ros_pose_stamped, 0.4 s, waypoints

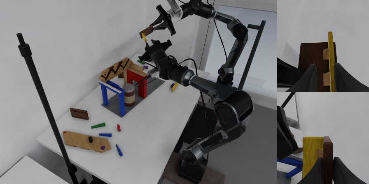R 339 6 451, 52 80 -28, 70 -22 68, 10. L 322 61 398, 67 -74 -3, 66 61 -45, 18. Camera -27 787 775, 38 -68 -63, -87 -49 0
right_pose: {position: {x: 0.3391, y: 0.0058, z: 0.4510}, orientation: {x: -0.502, y: -0.623, z: -0.597, w: 0.061}}
right_gripper: {position: 0.0096}
left_pose: {position: {x: 0.3223, y: 0.0612, z: 0.3976}, orientation: {x: 0.133, y: 0.704, z: -0.422, w: 0.556}}
left_gripper: {position: 0.0183}

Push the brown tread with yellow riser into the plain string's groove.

right_pose: {position: {x: 0.3451, y: 0.0064, z: 0.4418}, orientation: {x: -0.534, y: -0.604, z: -0.586, w: 0.087}}
right_gripper: {position: 0.0000}
left_pose: {position: {x: 0.3335, y: 0.0735, z: 0.4001}, orientation: {x: 0.089, y: 0.703, z: -0.425, w: 0.563}}
left_gripper: {position: 0.0580}
